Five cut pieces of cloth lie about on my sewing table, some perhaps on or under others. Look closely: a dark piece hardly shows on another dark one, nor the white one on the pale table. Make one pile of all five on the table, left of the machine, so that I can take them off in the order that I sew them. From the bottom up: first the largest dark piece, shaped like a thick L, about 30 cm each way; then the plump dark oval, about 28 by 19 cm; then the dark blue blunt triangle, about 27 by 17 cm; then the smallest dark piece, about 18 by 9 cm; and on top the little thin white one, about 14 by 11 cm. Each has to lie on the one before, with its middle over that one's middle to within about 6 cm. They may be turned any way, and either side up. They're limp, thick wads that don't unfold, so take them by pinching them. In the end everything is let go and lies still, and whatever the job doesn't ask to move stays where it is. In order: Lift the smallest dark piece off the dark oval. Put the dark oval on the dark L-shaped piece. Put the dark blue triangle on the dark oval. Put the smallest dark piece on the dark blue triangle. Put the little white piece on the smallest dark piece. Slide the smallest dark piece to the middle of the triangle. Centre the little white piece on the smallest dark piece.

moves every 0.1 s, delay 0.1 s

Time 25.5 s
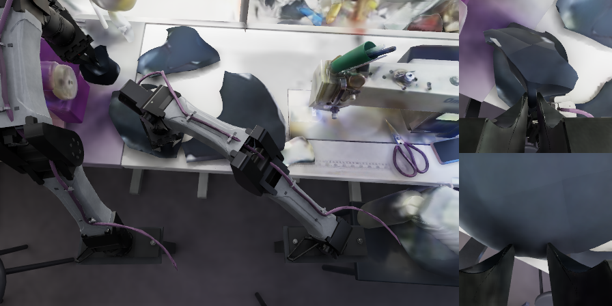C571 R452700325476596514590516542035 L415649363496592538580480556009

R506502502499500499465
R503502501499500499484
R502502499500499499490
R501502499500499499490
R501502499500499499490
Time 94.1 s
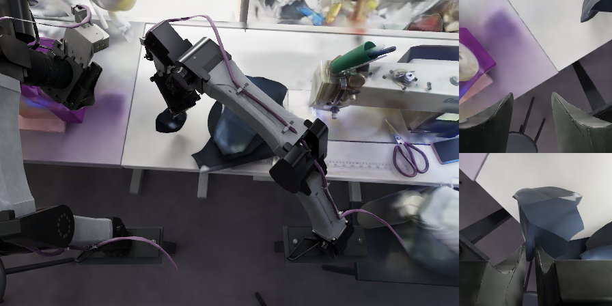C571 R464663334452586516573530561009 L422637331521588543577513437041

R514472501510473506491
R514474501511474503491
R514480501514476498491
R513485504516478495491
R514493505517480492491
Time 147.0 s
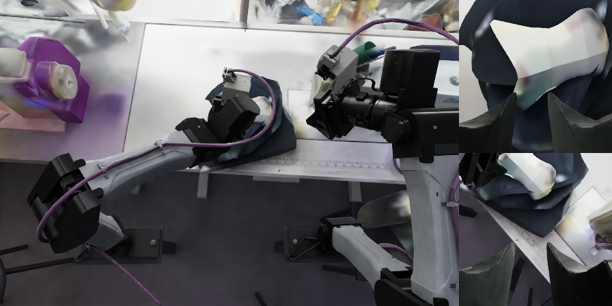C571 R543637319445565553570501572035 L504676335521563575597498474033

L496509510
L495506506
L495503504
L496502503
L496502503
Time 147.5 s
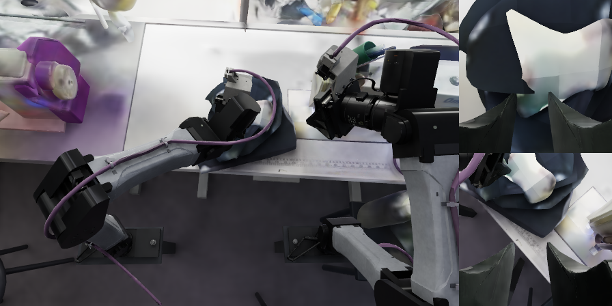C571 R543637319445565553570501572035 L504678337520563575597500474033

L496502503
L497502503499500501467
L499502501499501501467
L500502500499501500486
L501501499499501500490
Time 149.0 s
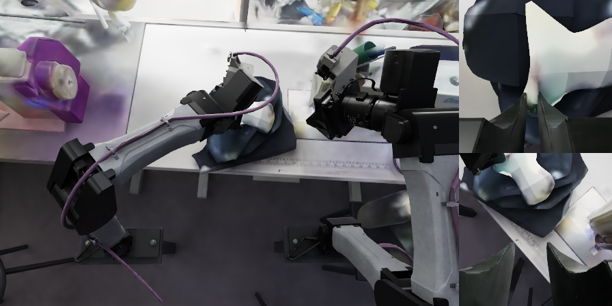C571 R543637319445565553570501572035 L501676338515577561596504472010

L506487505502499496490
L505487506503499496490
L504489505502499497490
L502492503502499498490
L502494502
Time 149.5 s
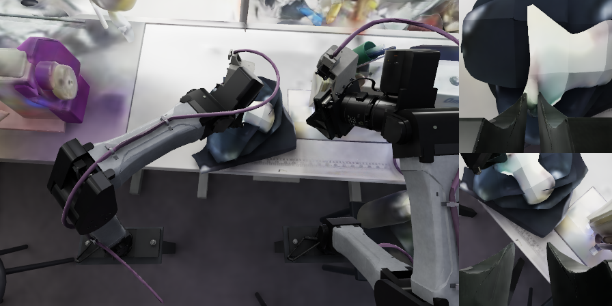C571 R543637319445565553570501572035 L502674339517577562596502471010

L500497501
L500497501
L500497501
L500497501
L500497501
L500498501
L500498501
L500498501
L500498500
L500498500
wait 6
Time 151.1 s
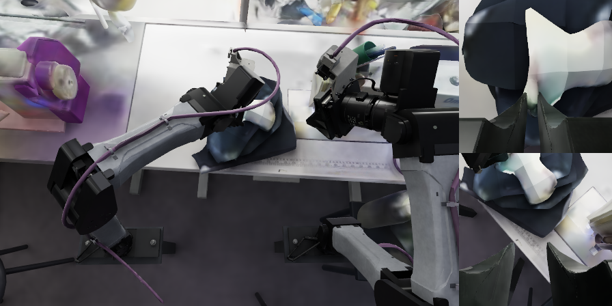C571 R543637319445565553570501572035 L503673339517576563596501472010

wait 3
L503490500499499500490
L507481500499498500490
L511473502499496499490
L513477502498496500490
L515484501497496502490
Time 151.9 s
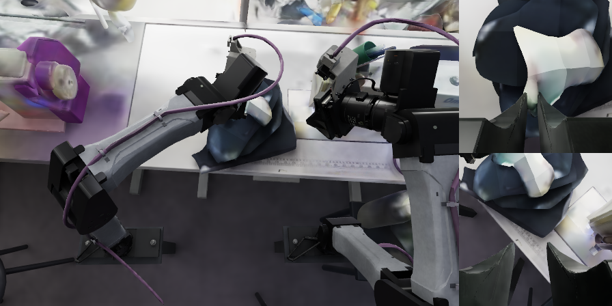C571 R543637319445565553570501572035 L504662340517575564597500475010

L516489501496496503490
L517489503498494501490
L517487505500492498490
L516486507502490496490
L516487508503489496490
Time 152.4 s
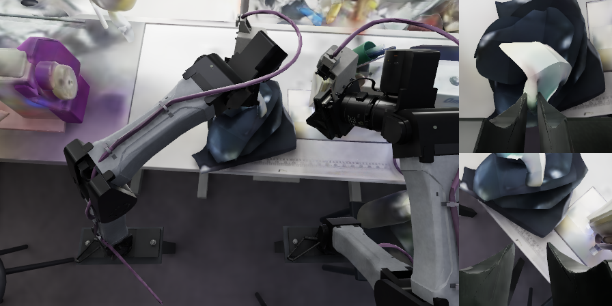C571 R543637319445565553570501572035 L509650341514574566598497482010

L516491513503488496490
L515495517504487495490
L511504520503487495490
L507510519502488497490
L504514517501490498490
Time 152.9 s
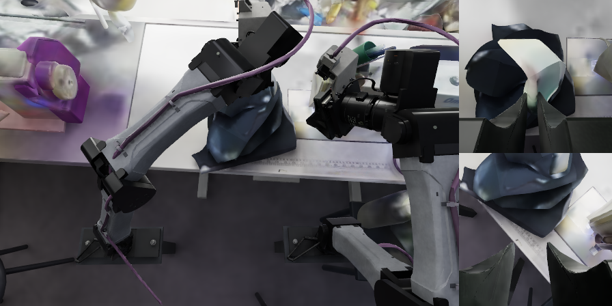C571 R543637319445565553570501572035 L515639347512566574599486496010

L503516513500492500490
L503517512500494500490
L503517513500495500490
L502518513499495501490
L500521513498495501490
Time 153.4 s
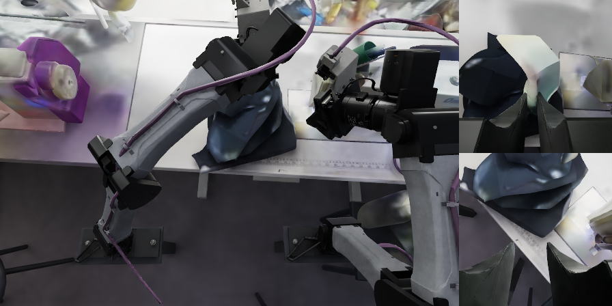C571 R543637319445565553570501572035 L516638351510562578598480503010

L500521515499495501490
L500520512498496502490
L499523508497497504490
L500523506496498504490
L499522505496498504490
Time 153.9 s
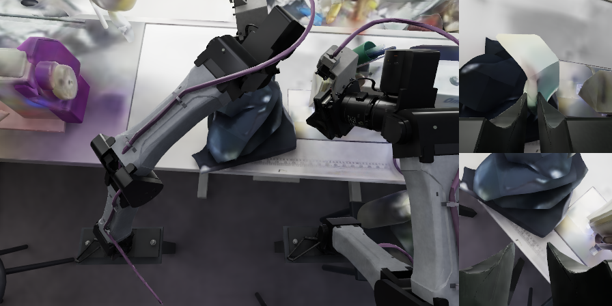C571 R543637319445565553570501572035 L517638353509560579597477507010

L500522505496499504490
L500521505497499505490
L499518504497499504490
L499511502498500503490
L498504501
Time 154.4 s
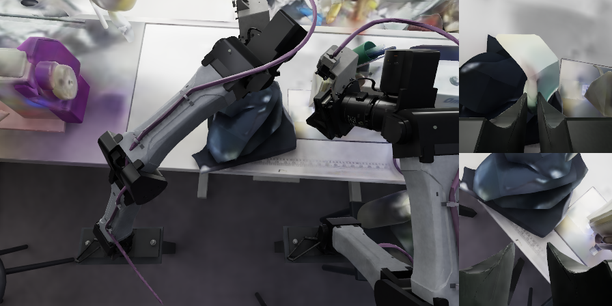C571 R543637319445565553570501572035 L517642354506563578598480508010

hold
hold
hold
hold
L499512499495499501491
L498522499490499502491
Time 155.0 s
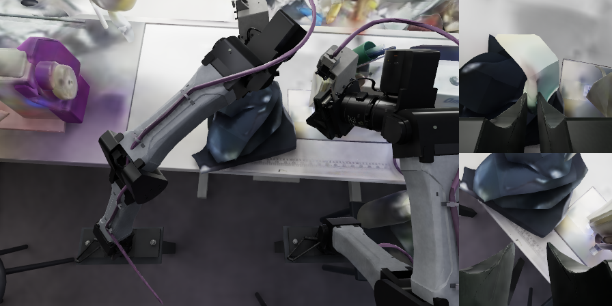C571 R543637319445565553570501572035 L516643355505563577598481509010

L496528500487498501491
L496529499487498498491
L493523495488498495491
L489519491488499494491
L485518487486499496491
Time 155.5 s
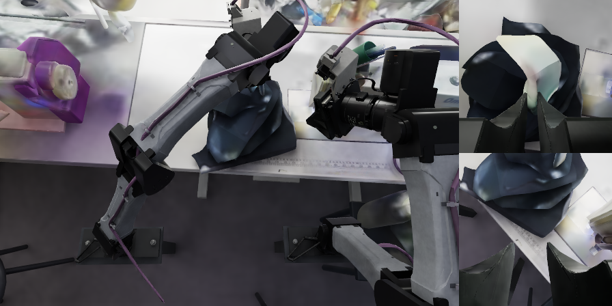C571 R543637319445565553570501572035 L511655355498575566598490515010

L485507485486499496491
L484502484485498498491
L487503485485498498491
L493508491487498497491
L494519492487498497491
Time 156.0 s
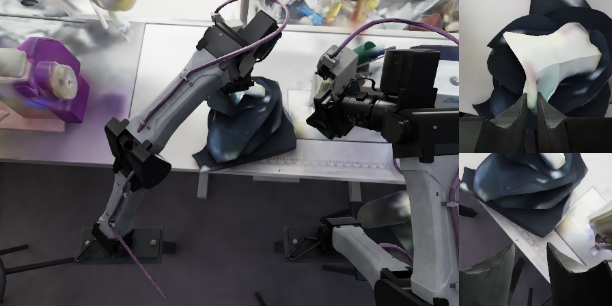C571 R543637319445565553570501572035 L501661350492587549598498520010

L496524491487498497491
L495523490487498498491
L497520490489498498491
L499519490490499499491
L500520490491499499491
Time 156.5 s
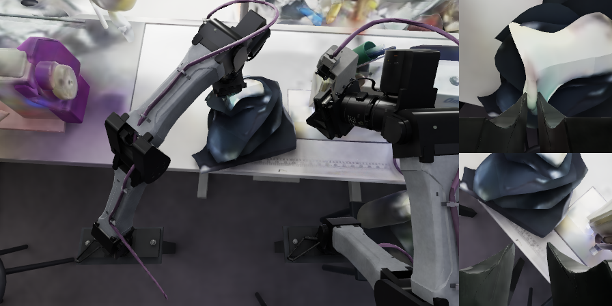C571 R543637319445565553570501572035 L497666349491592539597500523009

L500519491492499499491
L500517492493499499491
L501514495494499498491
L501513495495499497491
L501514494495499497491
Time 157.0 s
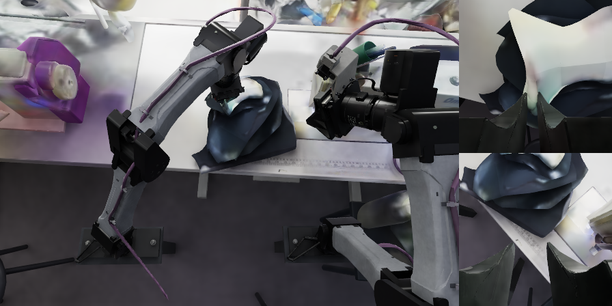C571 R543637319445565553570501572035 L496671348489594533597503524009

L501512493495500497491
L502504493497500497491
L503499494498500497491
L504497494498500497491
L504496494498500497491
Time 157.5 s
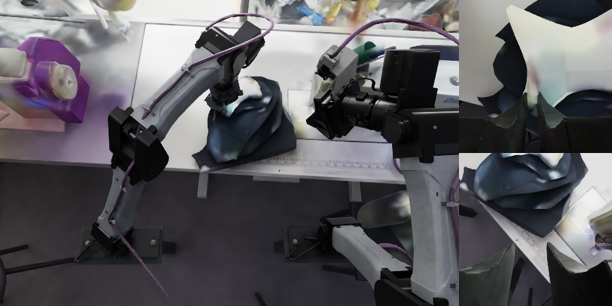C571 R543637319445565553570501572035 L495676347488595530597504524009

L504496494499500497491
L503496495499500497491
L502496495
L502495497
L501496498
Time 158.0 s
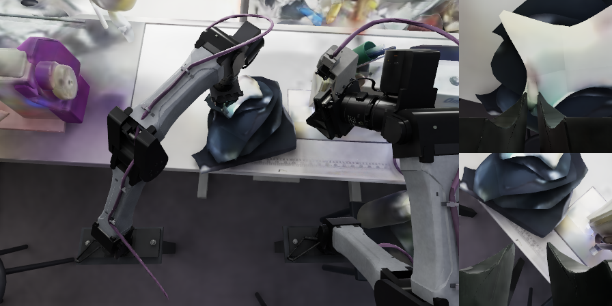C571 R543637319445565553570501572035 L496676346490595528597503524009

L500497499
L500498500
hold
hold
hold
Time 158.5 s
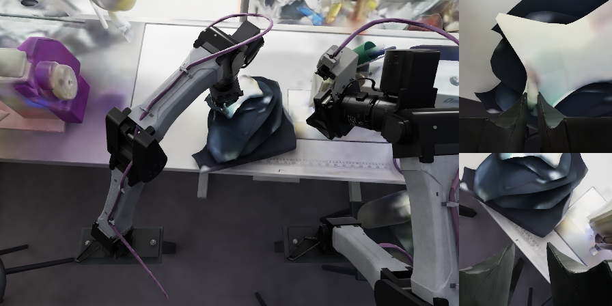C571 R543637319445565553570501572035 L496675346491596528597502524009

L500500498
L501502496
L500501497
hold
L501501500501501500518
L502501500501501500518
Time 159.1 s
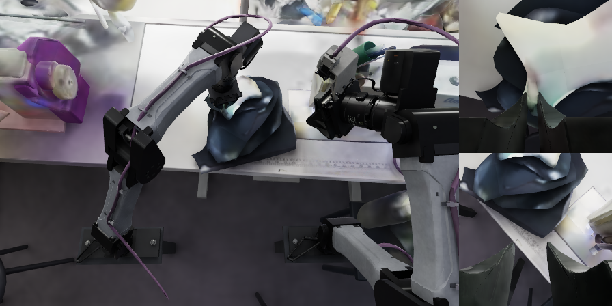C571 R543637319445565553570501572035 L495675345491596528597502525010

L501501500500501500514
hold
hold
hold
L502491498
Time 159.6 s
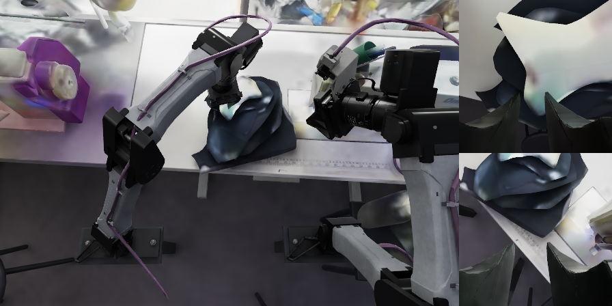C571 R543637319445565553570501572035 L495675345491596528597501525026

L502481496
L502467497504500498500
L503461499508500495500
L490456494510501494500
L479445490512501492500
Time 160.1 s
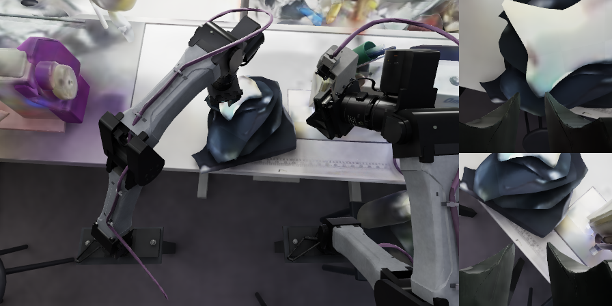C571 R543637319445565553570501572035 L495667343493595530597499524026

L466454488509502495500
L459473489504504500500
L454493492499505504500
L469505496496504504500
L471503495497505503507
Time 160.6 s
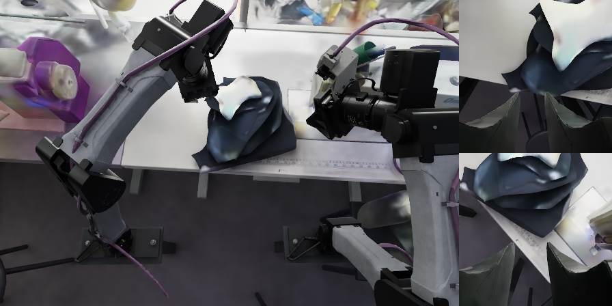C571 R543637319445565553570501572035 L482651338500592540597491521026

L467499492498506503507
L458495490498506503500
L470494494499505502500
L471495494499506502500
L467500492497507502500
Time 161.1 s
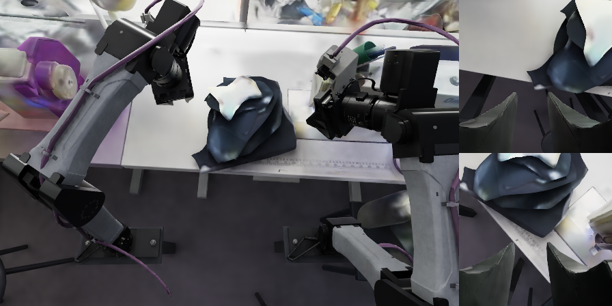C571 R543637319445565553570501572035 L470648335499592540598494516032

L458499490497507503500
L471498494498506502500
L472496493498507502506
L468499491497507502506
L459499488496506503500
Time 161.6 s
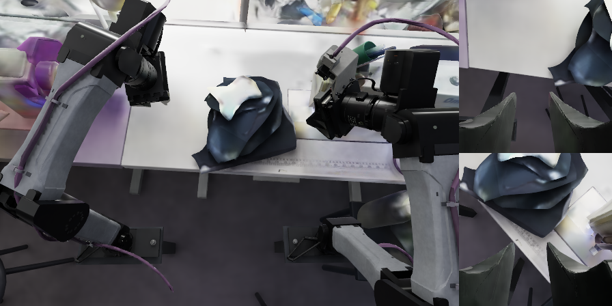C571 R543637319445565553570501572035 L457646332500592539599496511036

L471499490497506502500
L475499492497507502500
L477501492496507502500
L475502492496505502500
L478501493497505501500
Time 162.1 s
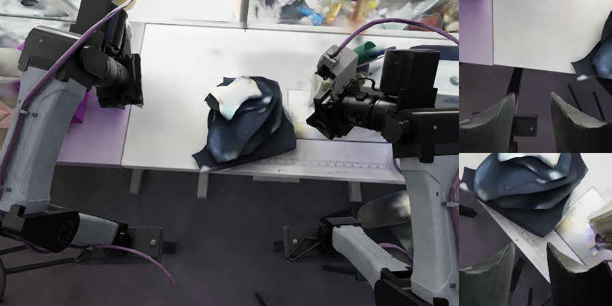C571 R543637319445565553570501572035 L444643329499592539600499507037

L482501493497505501500
L487503495496504501500
L490504496496504500500
L490504497497503500500
L490503496497502500500
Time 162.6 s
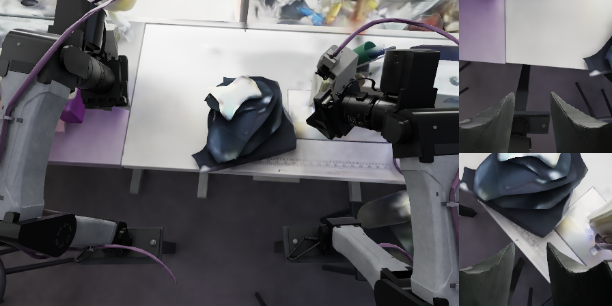C571 R543637319445565553570501572035 L438642327499592539600500503037

L490502496497502500500
L490502496497502500500
L491503497497502500500
L494503498497502499500
L497503498497501499500
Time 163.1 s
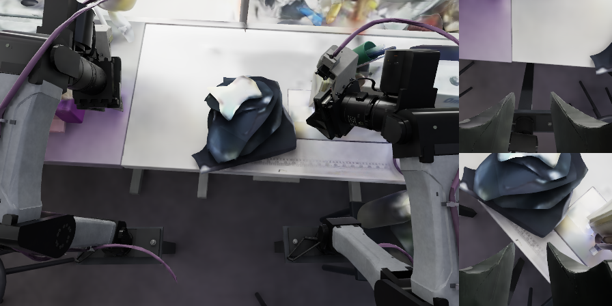C571 R543637319445565553570501572035 L435642327498592538600501501037

L498503499
L498503499
L498503500
L499503500
L500502501
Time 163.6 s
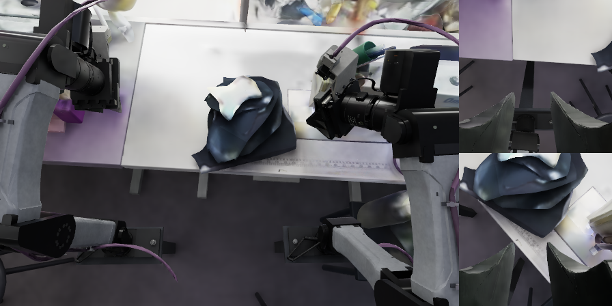C571 R543637319445565553570501572035 L434642326499593537600501501037

L500502501
L500502502
L500502502
L500501502
hold
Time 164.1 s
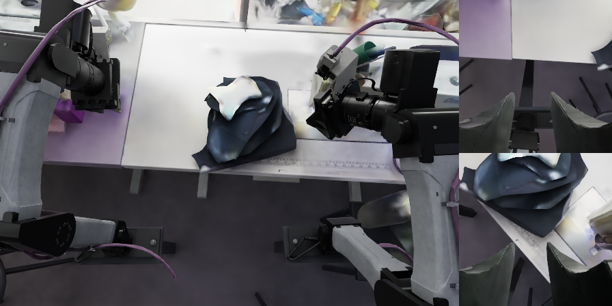C571 R543637319445565553570501572035 L434643326500593536600500500037

hold
hold
hold
hold
hold
